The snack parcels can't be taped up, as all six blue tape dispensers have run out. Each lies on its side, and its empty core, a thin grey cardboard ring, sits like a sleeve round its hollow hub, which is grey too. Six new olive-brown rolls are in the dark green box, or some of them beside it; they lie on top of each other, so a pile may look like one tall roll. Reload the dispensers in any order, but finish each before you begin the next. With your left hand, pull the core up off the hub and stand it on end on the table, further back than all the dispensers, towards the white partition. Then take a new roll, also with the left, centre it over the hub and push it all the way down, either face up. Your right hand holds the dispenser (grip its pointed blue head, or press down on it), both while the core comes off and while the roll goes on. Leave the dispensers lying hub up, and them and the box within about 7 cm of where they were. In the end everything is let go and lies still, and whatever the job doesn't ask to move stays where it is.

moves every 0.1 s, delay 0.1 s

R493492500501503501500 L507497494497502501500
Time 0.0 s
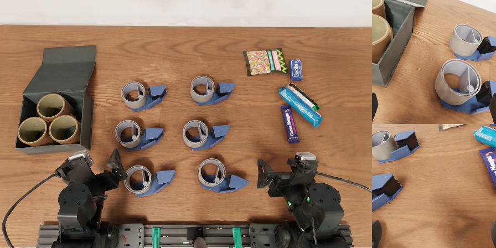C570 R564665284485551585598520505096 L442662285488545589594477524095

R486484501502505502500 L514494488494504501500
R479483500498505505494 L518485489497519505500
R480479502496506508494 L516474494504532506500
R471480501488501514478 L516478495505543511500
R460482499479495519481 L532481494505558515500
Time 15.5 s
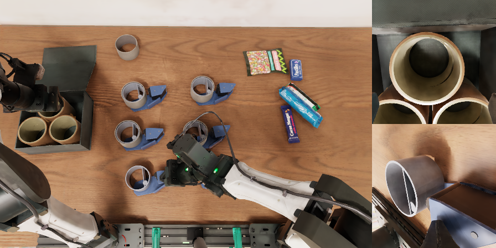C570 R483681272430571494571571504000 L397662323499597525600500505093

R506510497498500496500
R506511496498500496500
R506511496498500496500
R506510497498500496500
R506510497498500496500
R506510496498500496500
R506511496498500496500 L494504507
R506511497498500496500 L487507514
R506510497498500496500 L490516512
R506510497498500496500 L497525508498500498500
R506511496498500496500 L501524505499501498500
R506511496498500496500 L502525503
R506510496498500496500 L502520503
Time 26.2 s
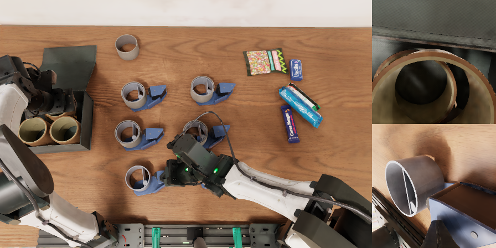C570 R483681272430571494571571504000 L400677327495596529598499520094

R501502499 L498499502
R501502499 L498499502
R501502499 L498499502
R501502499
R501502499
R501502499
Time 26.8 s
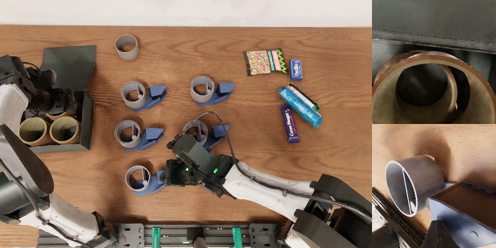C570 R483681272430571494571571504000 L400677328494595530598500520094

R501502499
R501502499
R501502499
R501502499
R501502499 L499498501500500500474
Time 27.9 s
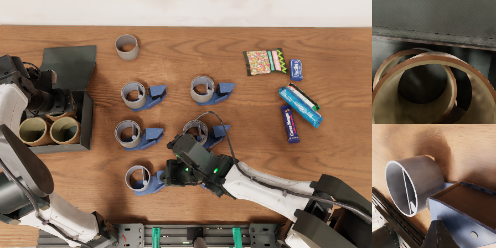C570 R483681272430571494571571504000 L400676327495596528598500519086

R501502499 L495447509504500501490
R501502499 L497444510505499502490
R501501499 L499442512507499503490
R501502499 L509456499506499503490
R501502499 L520466486504500502490
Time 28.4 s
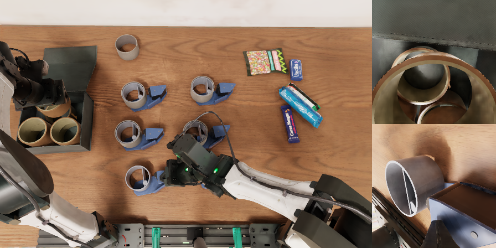C570 R483681272430571494571571504000 L400664328496597526598499519086

R501502499 L525472482506510502490
R501502499 L524477483509520501490
R501502499 L528482480510531501490
R501502499 L537484476511539501490
R501502499 L552486464510544500490
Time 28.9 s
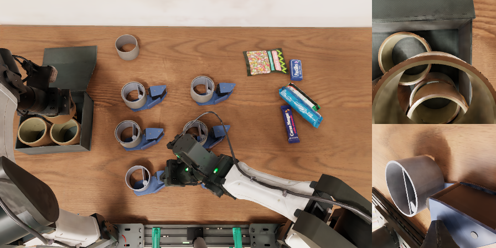C570 R483681272430571494571571504000 L411661318501596529600500494086

R502502499 L563486456511547500490
R502503498 L567488451511549500490
R502504498 L570489450511550500490
R503505498499500498500 L568491450511550500490
R504506498 L565493449511549500490
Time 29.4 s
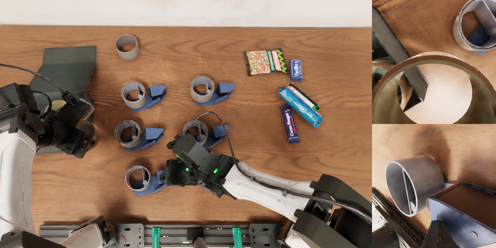C570 R483681272430571494571571504000 L434660295519594529580502440086

R505508498499501497500 L560494452511547500490
R506510498499501496500 L556496454511545501490
R508511497498501495500 L545498464510543501490
R509512496498501494500 L535499471508541501490
R509511497498501495500 L530502480507530499490
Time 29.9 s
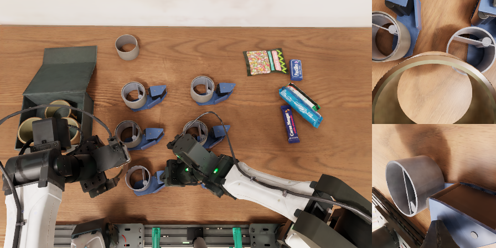C570 R483681272430571494571571504000 L453661277529593521534511407086

R508511497498501495500 L531503483507521497490
R508511497498501495500 L532512484506512494490
R507511497498501495500 L531521485504506493490
R508511497498501495500 L523521487500502493490
R508511497498501495500 L514514491498498493490
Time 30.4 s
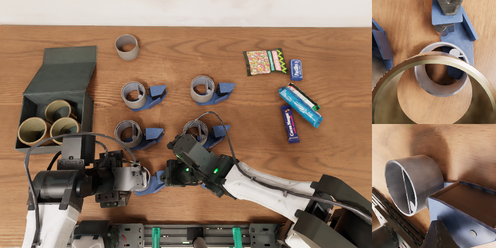C570 R483681272430571494571570504000 L462671270534592519513516402086

R508511497498501495500 L509504497499497494490
R507511497498501495500 L508498498500498495490
R507511497498501495500 L508495499500499495490
R508511498498501495500 L508494500501499495490
R508511498498501495500 L507494500501499495490
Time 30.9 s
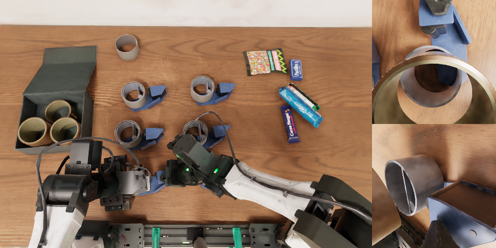C570 R483681272430571494571570504000 L463672269534592519514515402086

R508511497498501495500 L507494500501499495490
R507511497498501495500 L507495500501499495490
R507511497498501495500 L505496500500500497490
R507511497498501495500 L503498500
R508512497498501495500
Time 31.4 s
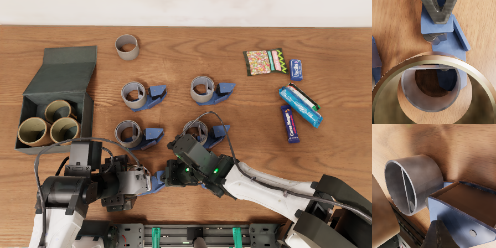C570 R483681272430571494571570504000 L464671269537591520516515402086

R508511498498501495500
R507511498498501495500
R507511497498501495500
R508512497498501495500
R508512497498501495500 L501503504502499501490
R507511497498501495500 L502508507503499502490
R507511497498501495500 L501514504
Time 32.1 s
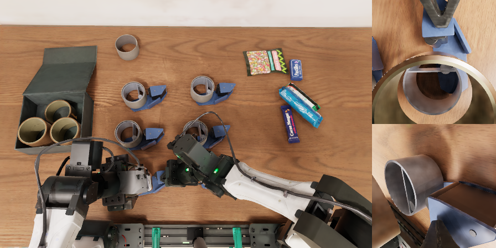C570 R483681272430571494571570504000 L466671271539589523515518403086

R507511498498501495500 L497519496498498503490
R508511498498501495500 L495516495497498503490
R508512497498501495500 L495510497498498503490
R508512497498501495500 L495507499499499503490
R507511497498501495500 L495506499499499503490
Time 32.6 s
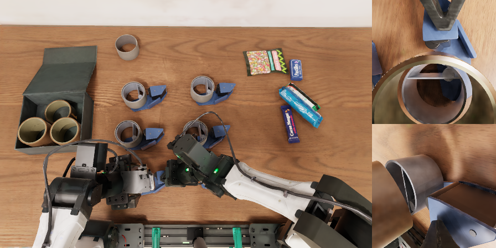C570 R483681272430571494571570504000 L466674271539590522516517403086

R507511497498501495500 L495506499499499503490
R507511498498501495500 L495506499499499503490
R508511498498501495500 L496505499
R508512497498501495500 L497503499
R508512497498501495500 L498502500
R507511497498501495500
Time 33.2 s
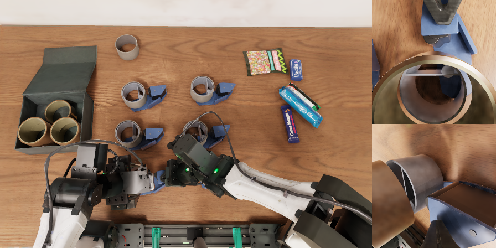C570 R483681272430571494571570504000 L465675270536591522516517403086

R507511497498501495500
R507511497498501495500
R507511498498501495500
R508511498498501495500 L503504502501500498490
R508512497498501495500 L506508503501500496490
R508512497498501495500 L507510503501501496490
R507511497498501495500 L508509503501501495490
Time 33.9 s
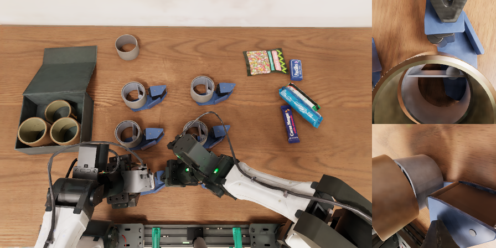C570 R483681272430571494571570504000 L465678272537590523516519403086

R507511497498501495500 L505503508500500499490
R507511497498501495500 L502499512498500502490
R507511498498501495500 L502501512495500504490
R507512498498501495500 L502502512493500505490
R507512497498501495500 L502506512492499505490
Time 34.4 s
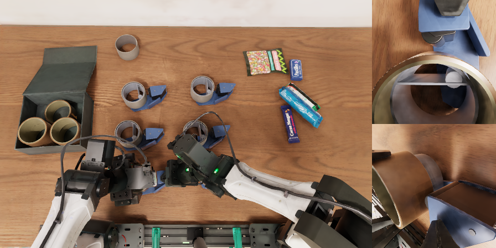C570 R484681272430571494571570504000 L466683272534593514515510402086

R507512497498501495500 L502508512492499505490
R507512498498501495500 L500512504493499504490
R508512498498501495500 L499514497495500503490
R508512498498501495500 L500505498499500501490
R507512497498501495500 L500500499
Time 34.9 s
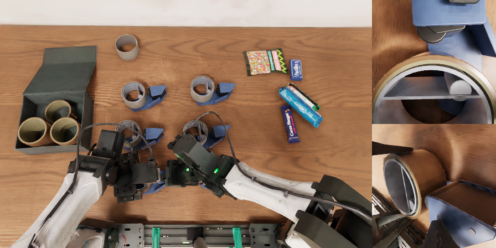C570 R484681272430571494571570504000 L466688273530595505516500401086

R507512497498501495500 L500500498
R507512497498501495500 L500501499
R507512498498501495500
R507512498498501495500
R507512498498501495500
R507512497498501495500
R508512497498501495500
R508512498498501495500
R507512498498501495500
R507512497498501495500
R507512497498501495500
R507512498498501495500
R507512498498501495500
R504508499499501497500 L500499500501500501514
R502504500499500498500 L500497502501501501510
R494491503501499503500 L501493506503501500508
R487479506502498507500 L502488510504500499500
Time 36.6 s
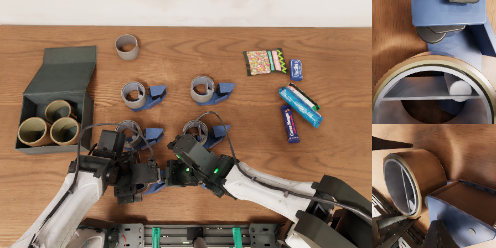C570 R484681272430571494571570504000 L466688272529596505515500401094

R484471506503497509500 L502478509503500499500
R482463507504496511500 L502468508
R493453507504496510500 L504459513505500499500
R505443507504496509500 L504456515506500499500
R512444506505496510500 L508461516506500499500
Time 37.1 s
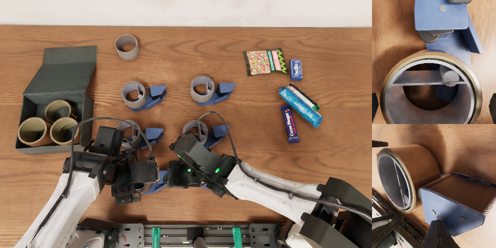C570 R490679271435576491576565500000 L466678273529596504515499401095

R512447505506496513500 L512467516506499498500
R524453500506497513500 L527475514504501494500
R538459496505499512500 L541479512502504491500
R550459495507502514500 L555481511501512484500
R557459494508503515500 L565479511500519479500
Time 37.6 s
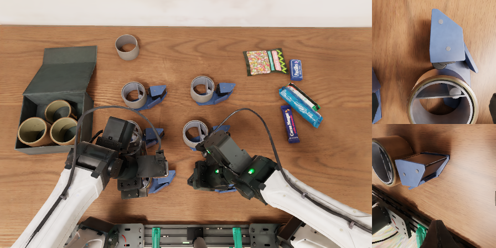C570 R513672267436577495577564492000 L479672277536593503505501400095

R559459495511503515500 L574477509498521476500
R556457500515502516500 L581476507497521475500
R547467505517500513500 L566486503498520480500
R541479508517498509500 L549497499498519485500
R523484515519495508500 L537502495496511491500
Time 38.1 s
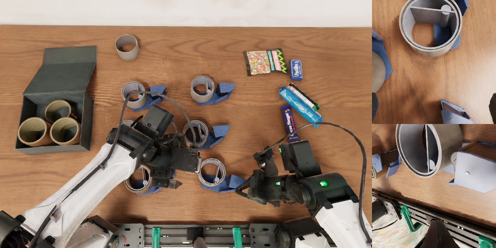C570 R541669262434575502572564473000 L502673278552584488481498402095

R510485522521493507500 L535501493495506493500
R499483521519493507500 L529494499498502493500
R496481518516495507500 L522489507500500492500
R494481516514496507500 L515488508501500493500
R494481516512498506500 L512488506500500494500
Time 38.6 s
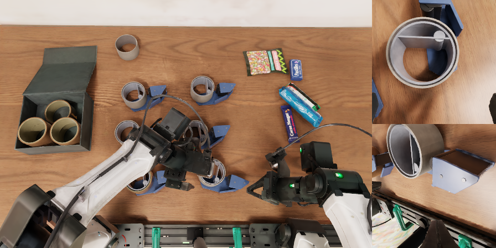C570 R544670263433575504573566482000 L509675278555582485477497403095

R493481516511499506500 L510488505500501495500
R494481516511499506500 L510489504500501495500
R494482515510499506500 L510489505500501495500
R496484514509499504500 L509489504500501496500
R497488511507500503500 L507491503500501496500
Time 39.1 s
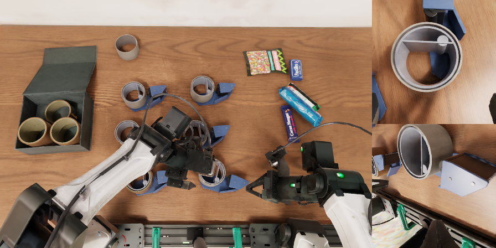C570 R543667266430571508570570487000 L510673279557581485477498403095

R499493506504500501500 L504494501
R500497503 L502498500
hold
hold
hold
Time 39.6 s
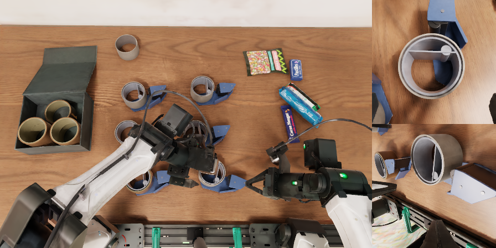C570 R542665267429570510569572489000 L511672279559579485477498403095

hold
R497516504499502498500 L498515499500499503500
R493531508498503497500 L497531498500499505500
R489544500493503497500 L495540495499499505500
R488551490488503498500 L489546490497498507500
R494546486488503497500 L488541491497498506500
R500542483488504497500 L488536492498498506500
